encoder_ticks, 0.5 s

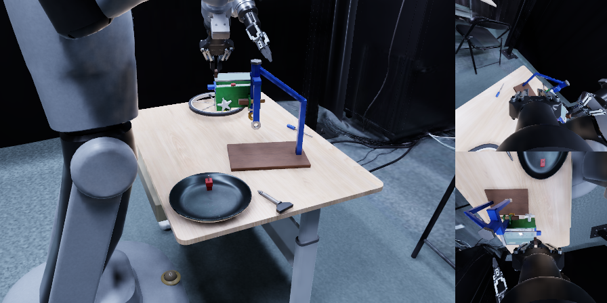R joints 51 71 -82 113 -62 38 -19, 366 151 260, 14 47 -87, -96 29 1, 10. L joints 128 51 -55 -60 -109 16 71, 564 203 268, 2 -81 -59, -71 -42 56, 30. Camera -24 -905 628, 33 81 -49, 93 -38 -1
2627,2850,1112,3334,1338,2478,1837,10,3501,2632,1422,1361,802,2231,2855,30

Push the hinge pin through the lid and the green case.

2678,2873,1061,3331,1356,2434,1869,0,3559,2674,1403,1408,858,2165,2790,30
